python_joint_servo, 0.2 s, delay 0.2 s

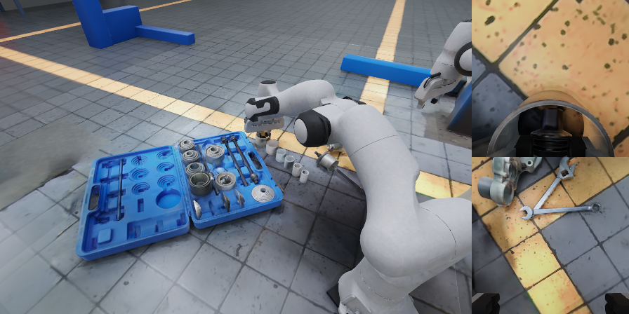R joints -1 -39 0 -158 1 119 45, 329 -306 312, -1 1 -100, -1 -100 -1, 78. L joints -10 65 -2 -58 2 123 48, 760 150 46, 0 0 -100, -26 -97 0, 25. Camera -43 746 759, 66 -36 -66, -48 -88 0
right.servo_j([-0.010, -0.675, 0.004, -2.758, 0.015, 2.079, 0.777])
right.gripper.move(0.078)
left.servo_j([-0.176, 1.141, -0.039, -1.013, 0.040, 2.153, 0.830])
left.gripper.move(0.025)

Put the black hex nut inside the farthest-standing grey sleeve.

left.servo_j([-0.176, 1.115, -0.039, -1.027, 0.039, 2.142, 0.829])
left.gripper.move(0.027)
